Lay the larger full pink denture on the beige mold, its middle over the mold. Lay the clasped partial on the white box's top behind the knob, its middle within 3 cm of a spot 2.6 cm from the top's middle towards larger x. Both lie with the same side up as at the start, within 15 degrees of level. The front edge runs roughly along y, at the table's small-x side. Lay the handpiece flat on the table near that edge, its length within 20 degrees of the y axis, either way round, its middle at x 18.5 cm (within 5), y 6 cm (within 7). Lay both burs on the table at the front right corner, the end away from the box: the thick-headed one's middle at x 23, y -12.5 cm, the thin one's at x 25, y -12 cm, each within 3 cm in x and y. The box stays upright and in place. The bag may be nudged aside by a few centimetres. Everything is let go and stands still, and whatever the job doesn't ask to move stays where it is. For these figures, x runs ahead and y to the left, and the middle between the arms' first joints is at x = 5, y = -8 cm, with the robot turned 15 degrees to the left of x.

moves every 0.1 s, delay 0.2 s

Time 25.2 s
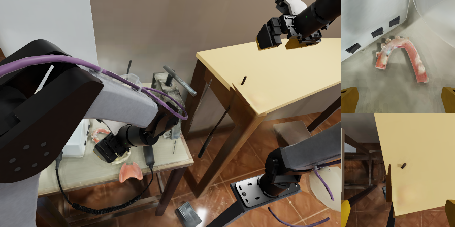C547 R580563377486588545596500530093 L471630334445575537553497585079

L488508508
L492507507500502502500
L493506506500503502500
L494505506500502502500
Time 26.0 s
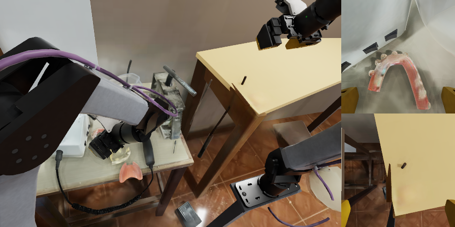C547 R580563377486588545596500530093 L466632338444574538552495585079

L498505500498502501500
L499504500
L499504499
L499504499
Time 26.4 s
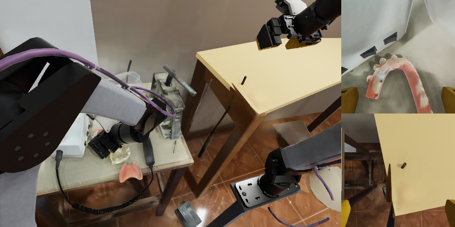C547 R580563377486588545596500530093 L465633338444573538552496585079

L499504499
L499504499
L499504499
L499504499
L499504499
L499503499
L499503499
L499503499
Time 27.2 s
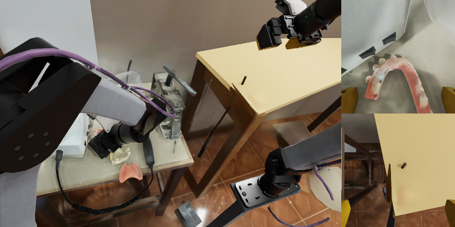C547 R580563377486588545596500530093 L465633339444573539554497584079

L499503499
L499503499
L499503499
L499503499
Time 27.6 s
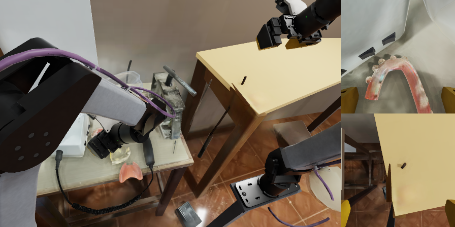C547 R580563377486588545596500530093 L465633339444573539554497584079

L499503499
L500503498
L500503498499500499495
L500503498499500499495
L501503499499499499494
L502502499500499498494
L502502499500499498494
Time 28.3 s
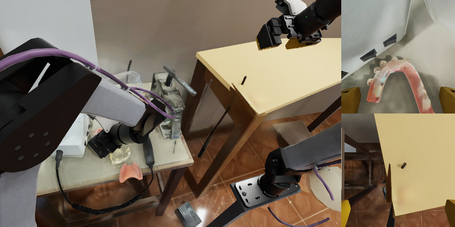C547 R580563377486588545596500530093 L465634338443572539555498584074

L503502499500499497494
L503502500500499497494
L504502500500499497494
L504502500500499497494
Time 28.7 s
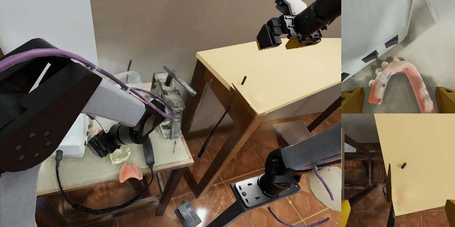C547 R580563377486588545596500530093 L464634338442572539555499584065

L505502500500499496494
L505502500500499496494
L505502500500499496494
L505502500500499496494
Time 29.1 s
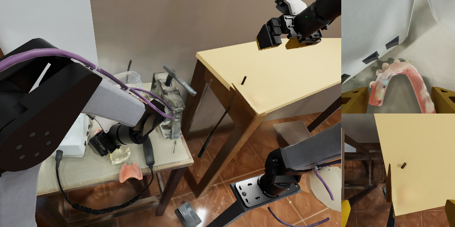C547 R580563377486588545596500530093 L464634338442572539555499584056

L505502500500499496494
L506502500500499496494
L506502500500499496494
L506502500500499496494
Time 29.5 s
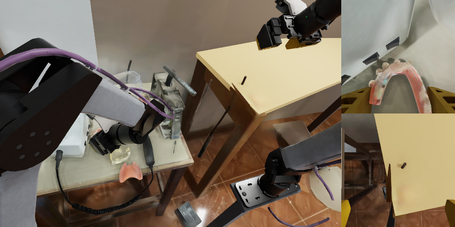C547 R580563377486588545596500530093 L464634338442572538555500584047

L506502500500499496494
L506502500500499496495
L506502500500499496495
L506502500500499496507
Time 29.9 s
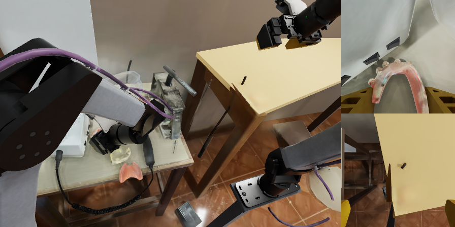C547 R580563377486588545596500530093 L463634338442572538555500584045

L506502500500499496500
L506502500500499496500
L506502500500499496500
L506502500500499496500
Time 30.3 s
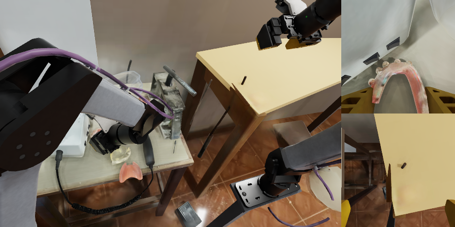C547 R580563377486588545596500530093 L463634338442572538554500584045

L506502500500499496500
L506502500500499496500
L506502500500499496500
L506495497500500497500
L506488494
L509475490500503498500
L511463485500506498500
L513447481500513498500
L514434480501520499500
L509434481501526501500
L505441482499529503500
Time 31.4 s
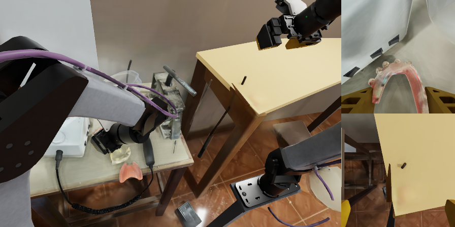C547 R580563377486588545596500530093 L468622335450574546563495577045

L498451485498530505500
L496457489498531505500
L492462494499532505500
L490465500501533503500
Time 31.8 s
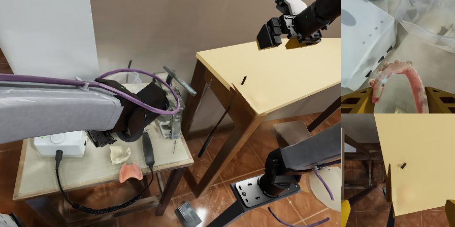C547 R580563377486588545596500530093 L468611331461574555579497561045

L485469506502532501500
L485472510503533500500
L486476513504535500500
L487478514505537499500
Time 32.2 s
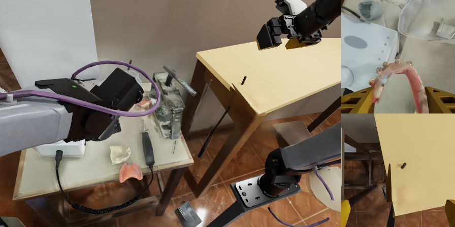C547 R580563377486588545596500530093 L458605330477576560593500536045

L489480515507538499500
L491479517508539498500
L494480517510541498500
L495480517511541498500
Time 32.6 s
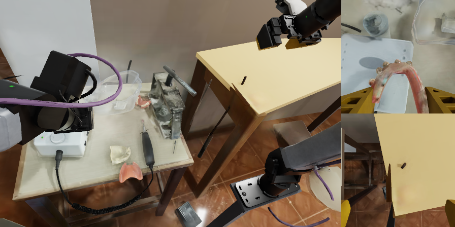C547 R580563377486588545596500530093 L449606332491579560599500515045

L497483516511542498500
L498486517511542498500
L498488517511542498500
L499483519514540498500
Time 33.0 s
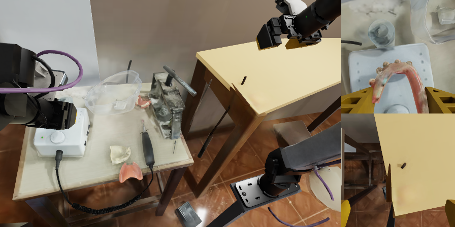C547 R580563377486588545596500530093 L440609333512581558599495487045

L504476517515532499500
L508480512514526500500
L509485509512521500500
L506488508510517499500
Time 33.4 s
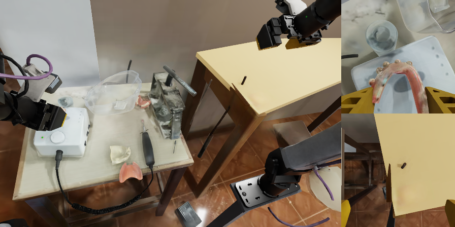C547 R580563377486588545596500530093 L437611337531578555591493459045

L504489508509513499500
L505485509509510500500
L505487508508508500500
L505490508507506500500
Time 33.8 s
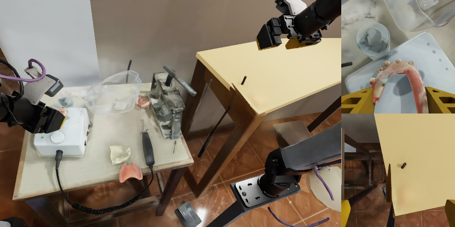C547 R580563377486588545596500530093 L437613337536576554587494451044

L505493507506505499500
L504496507506504499500
L504496505505504499500
L505496504504503499500
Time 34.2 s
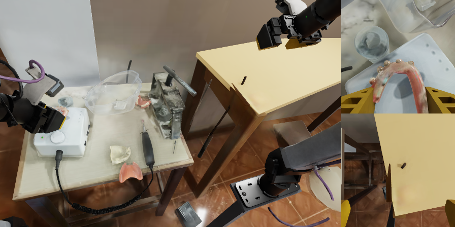C547 R580563377486588545596500530093 L437613338537575555586495449043

L505496502503503500500
L505496501503503500538
L505496501503503500538
L504497501502502500521
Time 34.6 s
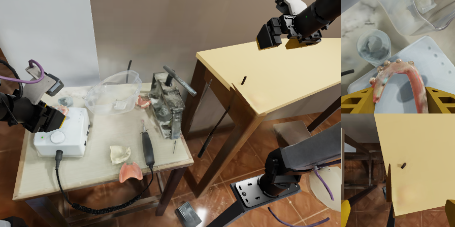C547 R580563377486588545596500530093 L437613339538574556585495448060

L503498500
L503497500
L503498500
L503497500
L503497500
L503497500
L503497500
L503498500
L503497500
L503498500
L503498500
L502498500
L502497500
L502497500
L502498500
L502498500
L502498500
L503497500
L502498500
L502498500
L501498500
L502498500
L502498500
L502498500
L501497500
L501497500
L501498500
L501498500
L501491500
L502485500
L505474498501500501500
L508464496500498501500
L519466489499494503500
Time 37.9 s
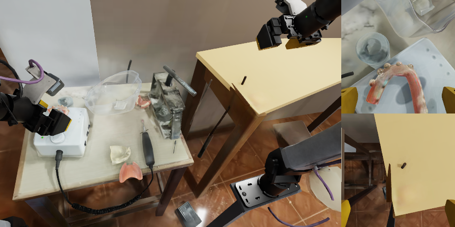C547 R580563377486588545596500530093 L438612338539574555585495447081

L529471483498490504500
L531482479496487504500
L529496475493483503500
L526505475491480503500
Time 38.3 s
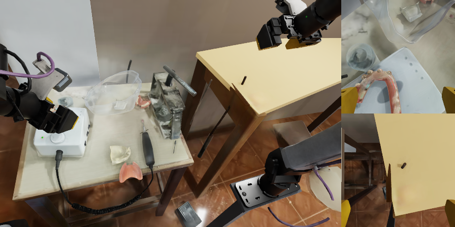C547 R580563377486588545596500530093 L448605333534576555586498450081

L526507475491479504500
L525504477492478504500
L523503478493476505500
L522503479493475504500
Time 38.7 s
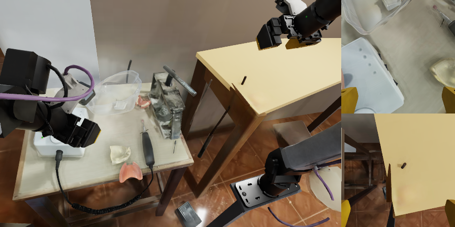C547 R580563377486588545596500530093 L459609326527583549590496457081

L521503479494474504500
L521503479494473504500
L521503481494473504500
L522503483494473503500
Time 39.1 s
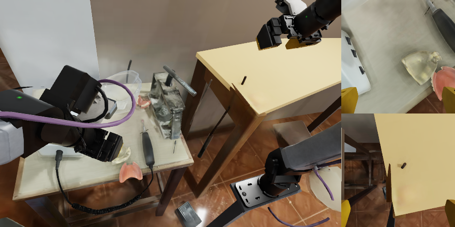C547 R580563377486588545596500530093 L472613317517589543595497469081

L524497486497473502500
L525494488499474501500
L516491494501479500500
L512494497501481500500
